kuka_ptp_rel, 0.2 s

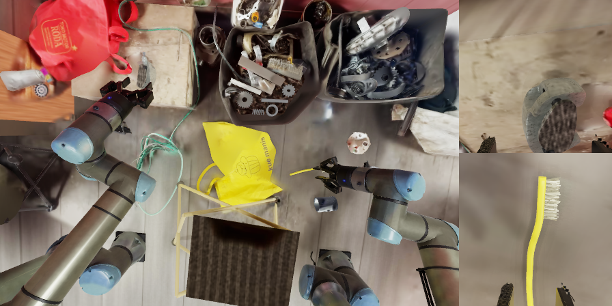R joints 79 -84 125 -121 -70 -119, 428 -325 69, -11 37 -92, -96 -29 0, 34. L joints 66 -72 110 -170 -81 -10, 702 349 206, 67 -12 -73, 17 98 0, 72. Camera 560 18 864, -10 3 -99, 8 -100 -3

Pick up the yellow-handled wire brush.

R: PTP_REL {A1 0.58, A2 0.86, A3 1.01, A4 -3.20, A5 -1.28, A6 0.80}
R: GRIP(33.8)
L: GRIP(72.6)
